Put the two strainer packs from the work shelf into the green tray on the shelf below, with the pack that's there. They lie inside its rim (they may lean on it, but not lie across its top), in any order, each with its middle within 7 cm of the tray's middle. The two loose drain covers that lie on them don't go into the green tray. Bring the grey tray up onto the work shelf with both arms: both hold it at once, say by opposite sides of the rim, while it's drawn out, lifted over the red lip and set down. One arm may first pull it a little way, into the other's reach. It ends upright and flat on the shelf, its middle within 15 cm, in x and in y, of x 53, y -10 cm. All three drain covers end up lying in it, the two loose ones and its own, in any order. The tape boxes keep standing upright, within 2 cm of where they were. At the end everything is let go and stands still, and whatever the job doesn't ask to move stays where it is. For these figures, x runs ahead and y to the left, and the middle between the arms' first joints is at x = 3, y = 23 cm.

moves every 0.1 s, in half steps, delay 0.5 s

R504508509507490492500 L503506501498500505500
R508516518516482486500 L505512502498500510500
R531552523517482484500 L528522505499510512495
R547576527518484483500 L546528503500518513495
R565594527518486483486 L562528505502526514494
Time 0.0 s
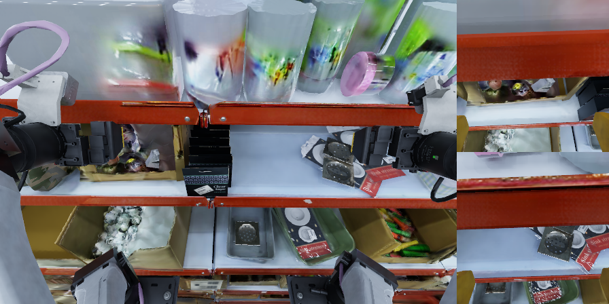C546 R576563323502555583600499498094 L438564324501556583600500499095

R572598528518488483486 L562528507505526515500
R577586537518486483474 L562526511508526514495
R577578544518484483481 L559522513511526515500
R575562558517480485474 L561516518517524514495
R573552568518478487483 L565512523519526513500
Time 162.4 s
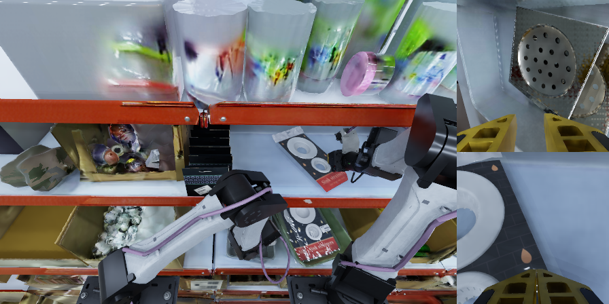C546 R594633378487563576599502515000 L523698342506573568500568426022

L475460470497500508500
L469444452496502511500
L474424444498506510500
L484396441501510506506
L490380445503514501506
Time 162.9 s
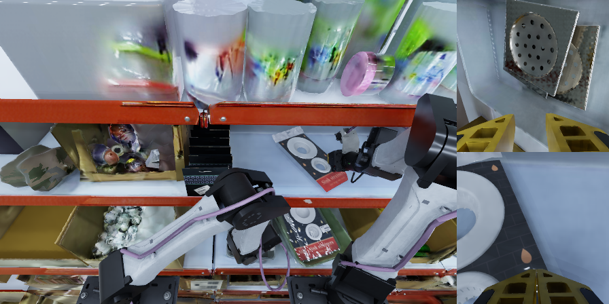C546 R594633378487563576599502515000 L521692336506575565498566424023

L489376452506518499505
L487380458507520501500
L493382470510528502500
L501380478512534503500
L514374496518542501505
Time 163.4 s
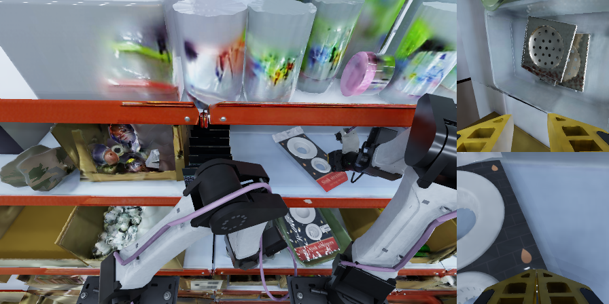C546 R594633378487563576599502515000 L523674328513574566498567426027

L530372508521548497505
L542382538524550500505
L550392565529548500500
L558432592527542512500
L576458604524540518500
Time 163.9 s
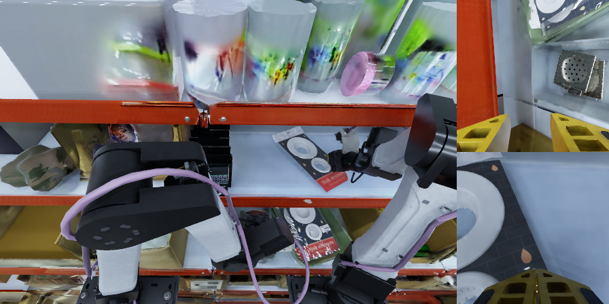C546 R594633378487563576599502515000 L527642323534563570499574433031

L586508597512540532500
L584558587499538547500
L579590556488536556500
L571602536480534562500
L566590518477530555500
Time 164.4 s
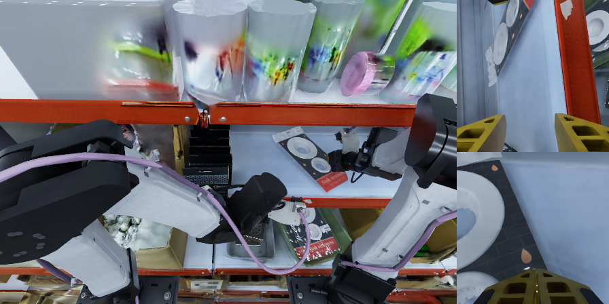C546 R594633378487563576599502515000 L535616335553548570492585448036

L560580512474526549500
L546578510475520542500
L535580510476516535500
L518582505478512530500
L509580505480508524500
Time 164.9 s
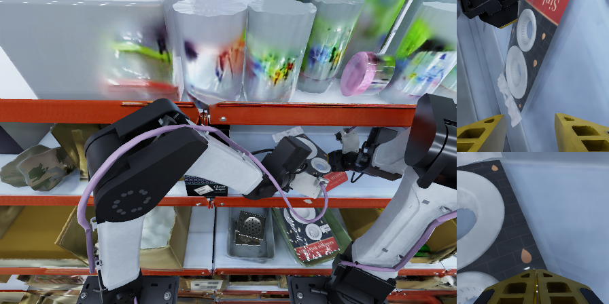C546 R594633378487563576599502515000 L554618353554555563469583454036

L498570501485506520500
L493558499488506517500
L490552498489506514500
L490548498491506513500
L491546500490504511500
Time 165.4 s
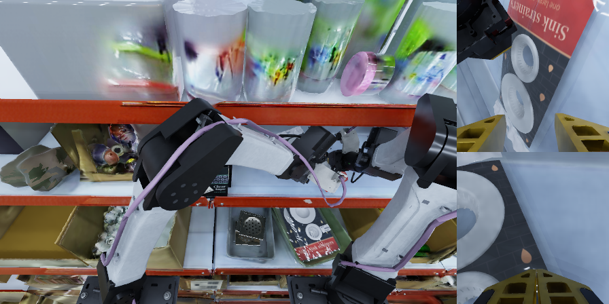C546 R594633378487563576599502515000 L566622358551566555455575452036

L491546500490504511500
L491542500490504511500
L494530496493504508500
L498512496
hold
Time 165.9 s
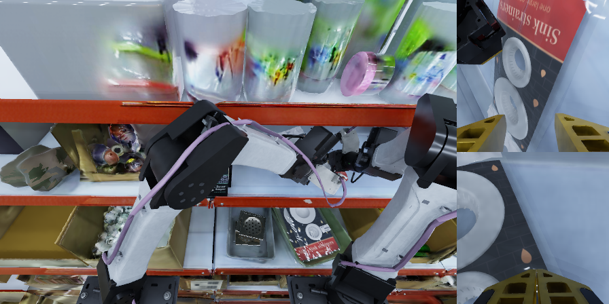C546 R594633378487563576599502515000 L567624358550568554453573451036

L504494500
L503496501
hold
hold
L503502505502496499500
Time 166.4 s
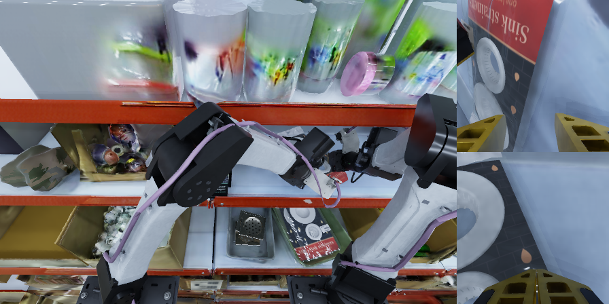C546 R594633378487563576599502515000 L565630357547574549448568448036

L504506509500492500500
L511514515501492502500
L515522517499490503500
L515526517499492503500
L513524518498492505500
L514514520499494503500
L515506524501494502500
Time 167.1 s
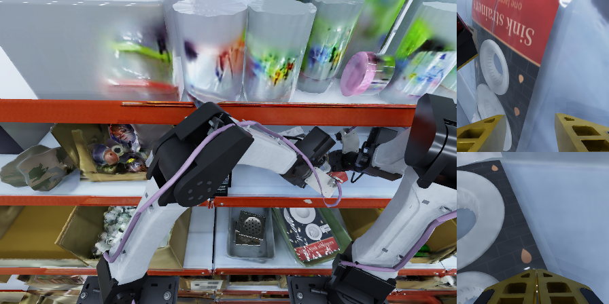C546 R594633378487563576599502515000 L567630358547573549449568448036

L510504522
L507504521500494500500
L507496519505494496500
L507488519509494491500
L504486514510494489483
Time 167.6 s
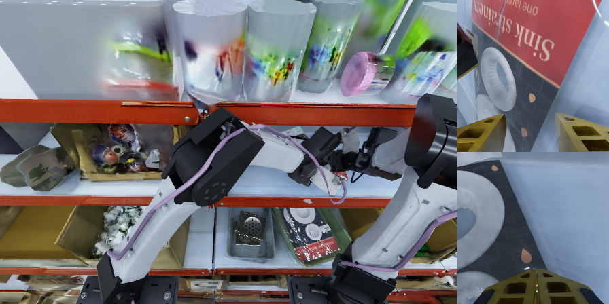C546 R594633378487563576599502515000 L572632362547573550449568447036

L503486512512494488483
L499486507513494485478
L495482504515494484486
R497500497498500501514 L490486498512494488482
R496500495498500501508 L484490494506494493485
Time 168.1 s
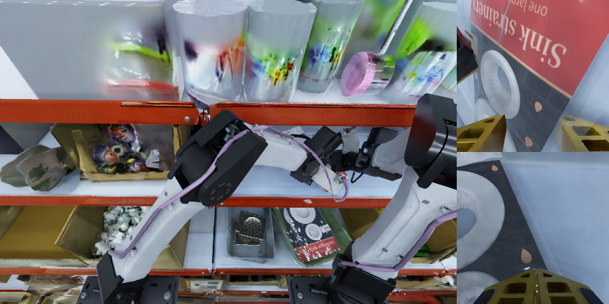C546 R594633378487563576599502515000 L573634363545574549448567447033

R496498495498500501520 L485492496502492495486
R493496494497498503513 L485492496500492496487
R492490497498498505526 L485492496498492496487
R487486500499498507518 L485490496498492496490
R488468508508506512524 L485490496497492497490
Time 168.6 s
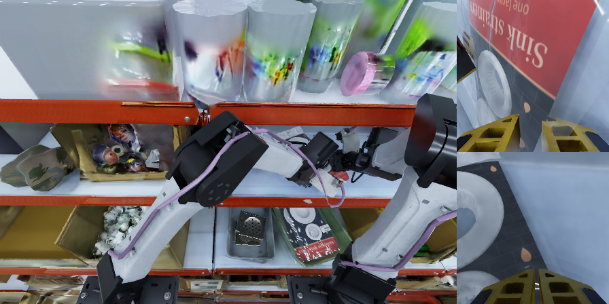C546 R595633378489563577599501514006 L573635363549569553451572451014

R490450516515514519516 L485490496497492497490
R494432507523516516510 L484478499501494493490
R498414501529516511500 L486468504506496489490
R510408484530506499496 L473458504508498488490
R525402478530496493500 L461448507508498488490
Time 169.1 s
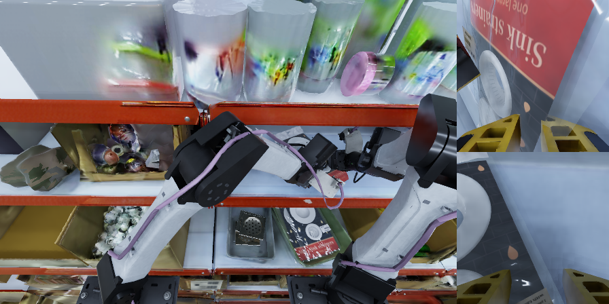C546 R598633378491563577599501511042 L572635363549568554451573453013

R559396480531494486490 L447440509508498490489
R587388482533494481492 L440434514508498490490
R589386497536496477493 L451438514510498489491
R585378514538496474500 L468438512510500489492
R562378535539494471500 L493446510513504490492
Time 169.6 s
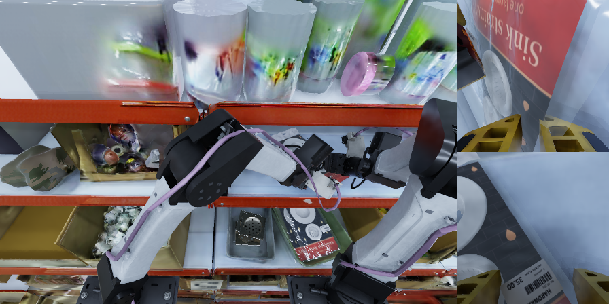C546 R595632371491564576599512501052 L568633361550567555453575453011

R541382547539490471500 L508456507511506491492
R527388549538490474500 L514466507509506491492
R527392549537490474500 L514470507510506493492
R527392549537490474500 L515470509510506493492
R528392551537492474500 L515470509510506493492
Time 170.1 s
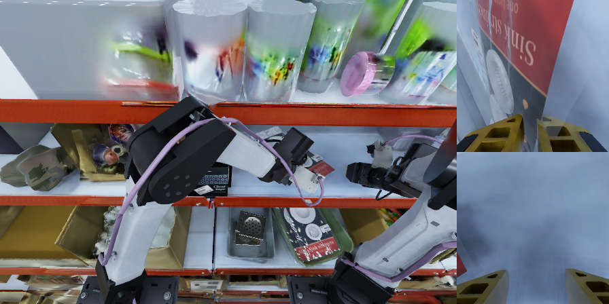C546 R608630360495565576599514494042 L555627361548566558457575450009

R525402546535492475500 L512472508508506494492
R520428535527496481500 L509476505507504497492
R514460522518498487500 L506482504505504497492
R510482513509500491500 L503490503
R510490507506500495500
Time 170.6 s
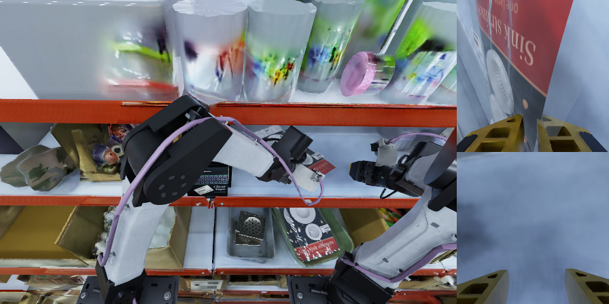C546 R609626361495562578599512497042 L555626362549565558458576451008

R506496504
R503498503
hold
R502504499
R502504499
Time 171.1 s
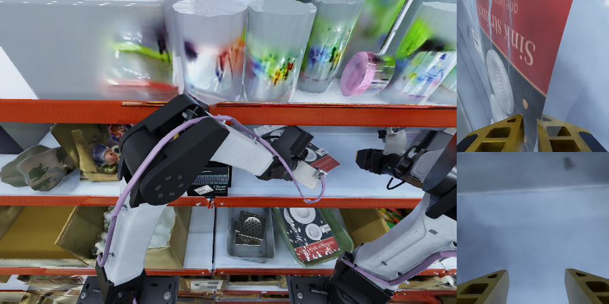C546 R612616365498552585600504500042 L556622362552561559458579455008

R502504499
R500504500
R499506498
R499506498
R499506498
R499506498 L502490490506498495492
R499506498 L504480480513498490492
R499506498 L494484443512502492492
R499506498 L487486414508506498492
R499504498 L483482387502510504492
R501504497 L480474379498510505492
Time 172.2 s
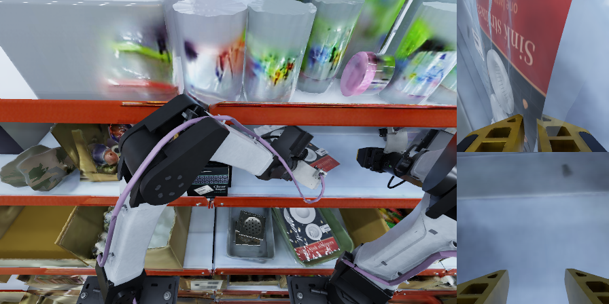C546 R612615366498551586600502501042 L556622362552561559458579455008

L472464385489506505492
L462464388482504508492
L454462391469496505492
L446464388460490505492
L437470386446480503492
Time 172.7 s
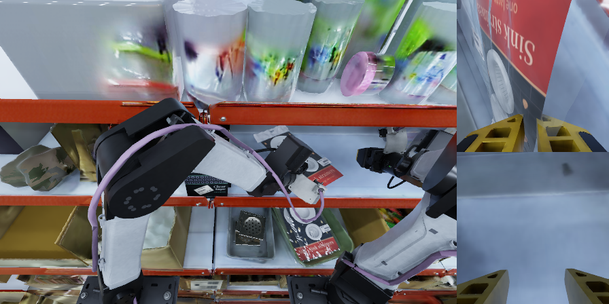C546 R612615366498551586600503501042 L554620349556559558456581460008

L430474385435470503492
L425474389429456504492
L423466390427446505492
L417474395431436512492
L408488399436432523492
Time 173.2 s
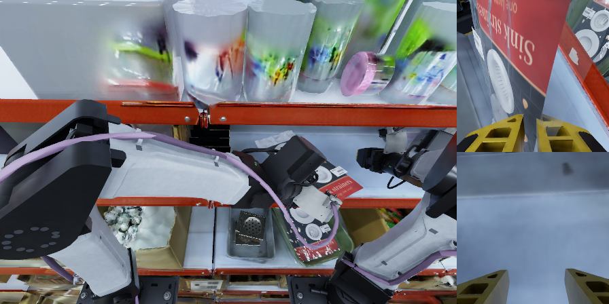C546 R612615366498551586600503501041 L549605328560562550459578452008

L404512405448436535492
L403530413459442545493
L415560429475456551493
L429582447488470552493
L444612475502482547493
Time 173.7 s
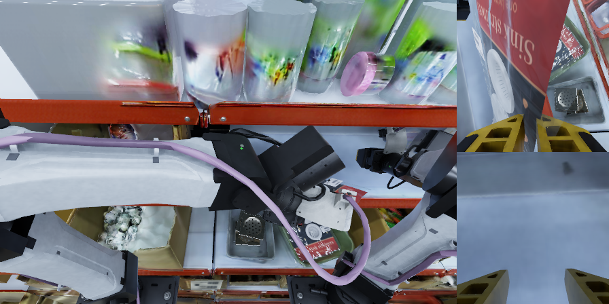C546 R612615366498551586600503501041 L539593308553577536478553418008

L453626493511492539493
L454642519522502529493
L464644532528510518493
L473638546532518507493
L481628555534522502493
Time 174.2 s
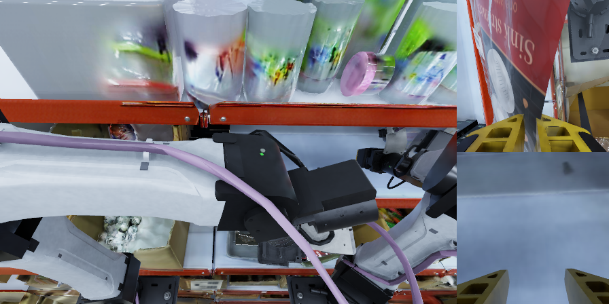C546 R612615366498551586600503501041 L529597291531591527492530405008

L490612560534524498493
L499600564535524495493
L498596563532522498493
L492592559528520503493
L503584560528522503493
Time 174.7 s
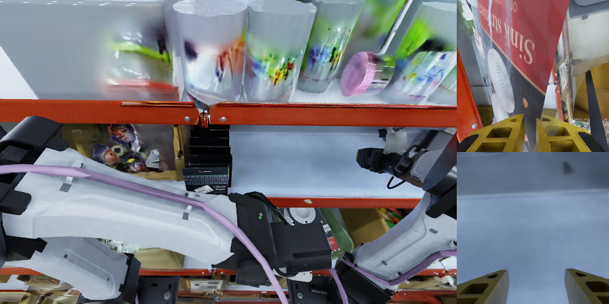C546 R612615366498551586600503501041 L519624293518592534484536408008

L514576560529524500493
L534570559529528496493
L545566559529530496493
L567566560530536493493
L583568556530540493493
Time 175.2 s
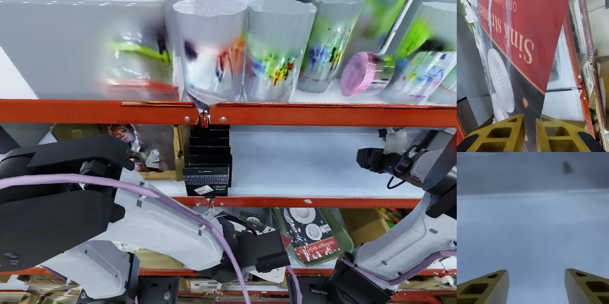C546 R612615366498551586600503501041 L515644303523587543474548416007

L601576553524544495493
L612580548520544495493
L617580543516544497493
L612584537512542503493
L607582532511540506493
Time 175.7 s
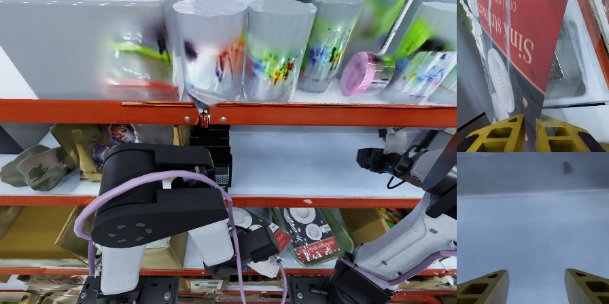C546 R612615366498551586600503501041 L521660313531581550462558428007

L601580528510540508493
L590578525512538512493
L583580522512536517493
L575580519513532518493
L569582517511530519493
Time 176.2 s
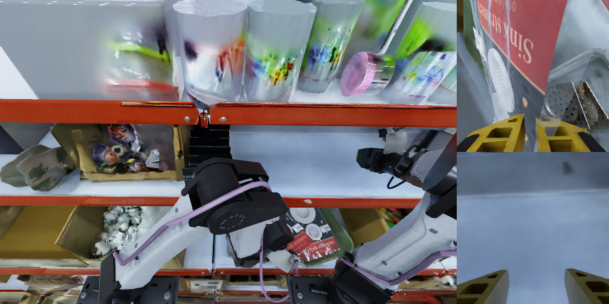C546 R612615366498551586600503501041 L544675324546574549449567445007

L552584512510522517493
L535586510507516515493
R493514475493504508500 L507592506502508514493
R486528449483508516500 L489596501499506516493
R482536407474518525500 L475590498496502515493
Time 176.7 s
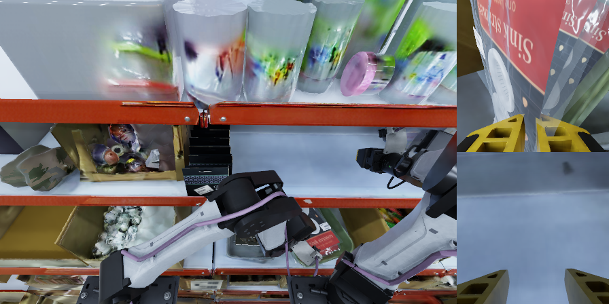C546 R612615366498551586600503501041 L570682333558567546443574464007

R480530379470526527500 L472580497496502515493
R486522359468536526500 L475564494497500512509
R488524349464544523500 L478552490497502512500
R493540351459554521500 L480538489498500510514
R497554354456560520500 L482532490499500507511
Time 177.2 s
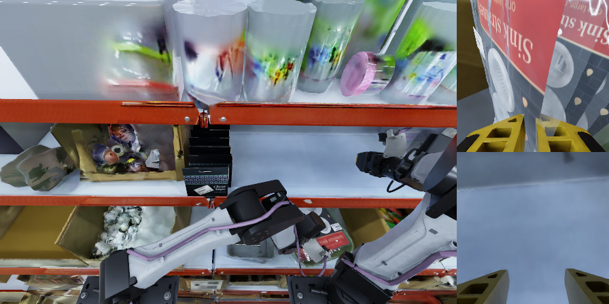C546 R612619362497555583600508498041 L581689337561565545440575473007

R500580375455562521495 L474520481499500507507
R502598389455562521495 L468508473
R493618408453558522500 L454498462499500507500
R489626419453556522500 L455478459
R483624429454552519500 L470462463501500502505
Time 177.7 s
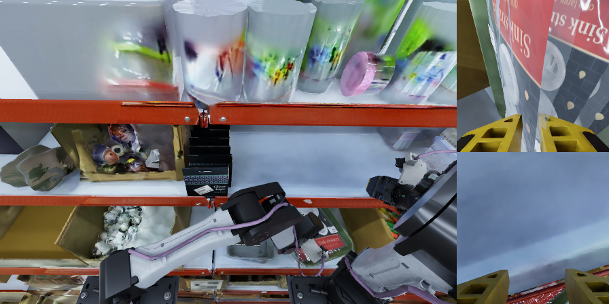C546 R612623335510570571594516470041 L581692338560566545439575473015

R479614439458548513500 L481462467500500500505
R494568463473536504500 L492476477
R512528483488526492500 L491492484
R527496501499516487500 L490506487
R522492505501510488500 L487510486
